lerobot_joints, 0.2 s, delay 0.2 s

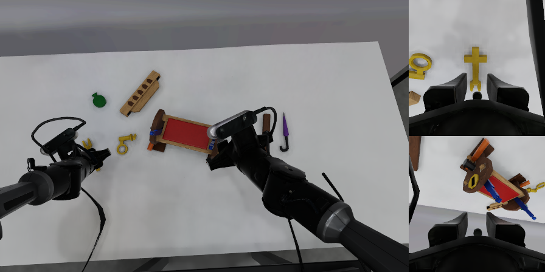R joints 34 103 -57 -45 12 56, 360 -37 199, 61 29 -74, -41 91 2, 29. L joints -4 115 -43 -87 -15 59, 355 338 48, 38 21 -90, -46 89 1, 28. Camera 177 18 774, 31 -1 -95, -3 -100 0
{"right_j1.pos": 34.5, "right_j2.pos": 102.8, "right_j3.pos": -56.9, "right_j4.pos": -44.5, "right_j5.pos": 12.4, "right_j6.pos": 56.3, "right_grip.pos": 29, "left_j1.pos": -4.3, "left_j2.pos": 115.4, "left_j3.pos": -42.9, "left_j4.pos": -86.5, "left_j5.pos": -15.3, "left_j6.pos": 59.3, "left_grip.pos": 28}

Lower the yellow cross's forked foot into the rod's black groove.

{"right_j1.pos": 21.8, "right_j2.pos": 90.0, "right_j3.pos": -41.0, "right_j4.pos": -67.8, "right_j5.pos": -24.3, "right_j6.pos": 45.0, "right_grip.pos": 29, "left_j1.pos": -3.9, "left_j2.pos": 115.3, "left_j3.pos": -42.8, "left_j4.pos": -86.9, "left_j5.pos": -14.1, "left_j6.pos": 59.6, "left_grip.pos": 29}
